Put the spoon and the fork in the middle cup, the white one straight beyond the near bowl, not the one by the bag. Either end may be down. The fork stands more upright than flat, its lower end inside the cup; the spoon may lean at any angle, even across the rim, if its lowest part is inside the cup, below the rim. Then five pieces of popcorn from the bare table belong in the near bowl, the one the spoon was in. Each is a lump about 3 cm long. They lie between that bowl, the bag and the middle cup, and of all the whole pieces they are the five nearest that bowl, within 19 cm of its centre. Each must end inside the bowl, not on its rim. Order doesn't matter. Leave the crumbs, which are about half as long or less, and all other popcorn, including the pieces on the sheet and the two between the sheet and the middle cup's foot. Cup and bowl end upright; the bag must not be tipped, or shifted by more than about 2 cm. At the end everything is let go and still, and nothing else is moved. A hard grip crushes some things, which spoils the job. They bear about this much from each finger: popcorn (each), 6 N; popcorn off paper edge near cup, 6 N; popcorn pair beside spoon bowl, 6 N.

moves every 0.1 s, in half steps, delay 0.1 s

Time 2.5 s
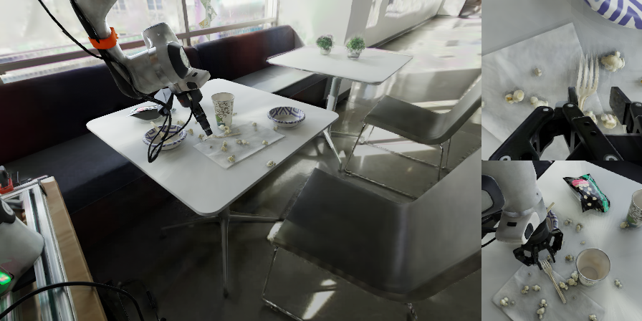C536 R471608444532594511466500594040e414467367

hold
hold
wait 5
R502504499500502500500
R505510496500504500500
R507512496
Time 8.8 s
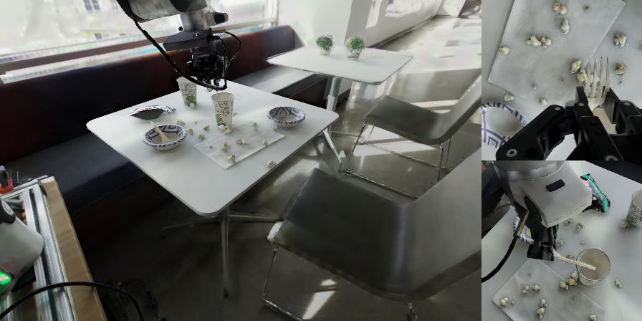C536 R478571449518598502406516531023e413459353

R500440513470414513490
R503442516468412512490
R508442519468410512490
R516442525462408507490
R519444530459406504490
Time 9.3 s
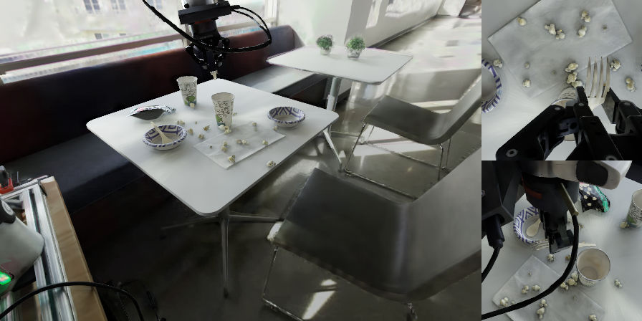C536 R479560451516598491404514477023e414460356

R527450540450408494490
R530456552446410487490
R536474564443424475490
R544490572439436464490
R551508574441450455490
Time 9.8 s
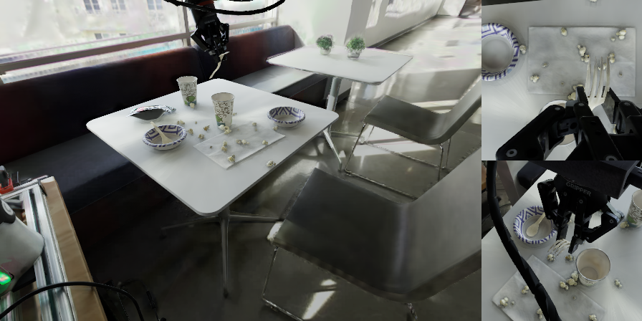C536 R485551458537589474431508428023e416467365

R554522576443460450490
R539536561458472463490
R525544543470482476490
R515544523481492491490
R511536507489498499490
